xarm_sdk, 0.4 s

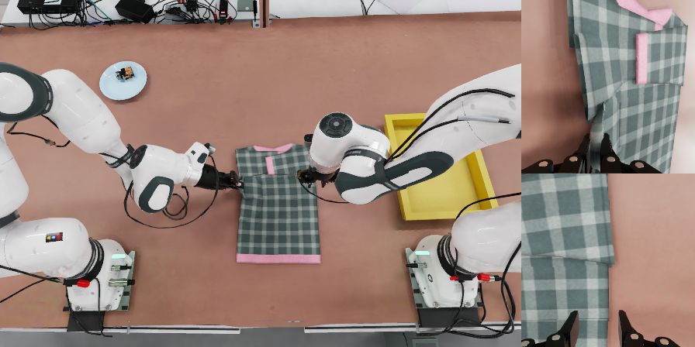R 231 -159 72, -4 -1 -100, 2 -100 1, 40. L 238 93 48, 2 -69 -72, 6 -72 69, 12. Camera -97 5 1028, 36 1 -93, -1 -100 -2
right.set_servo_cartesian([231.5, -158.9, 71.6, 179.5, 2.0, 1.3])
right.set_gripper_position(380)
left.set_servo_cartesian([237.5, 93.2, 47.7, 136.2, 1.9, 3.2])
left.set_gripper_position(114)

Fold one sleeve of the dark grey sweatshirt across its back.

right.set_servo_cartesian([235.6, -161.8, 73.0, 180.0, -0.1, 1.2])
right.set_gripper_position(378)
left.set_servo_cartesian([234.7, 92.6, 46.6, 135.8, 2.3, 3.2])
left.set_gripper_position(3)
